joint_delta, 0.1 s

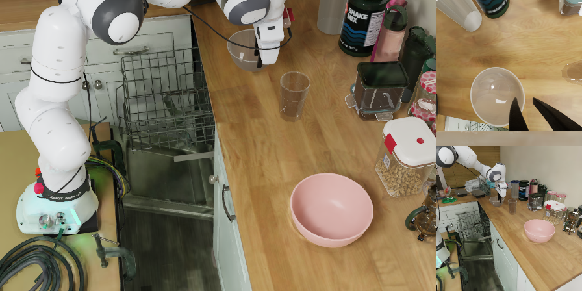R joints 24 15 -2 -106 14 128 61, 587 284 375, 0 23 -97, -5 -97 -23, 38. Camera 206 -950 1436, 13 65 -75, 98 -20 0

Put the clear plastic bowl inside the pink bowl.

R502512502499502518496501
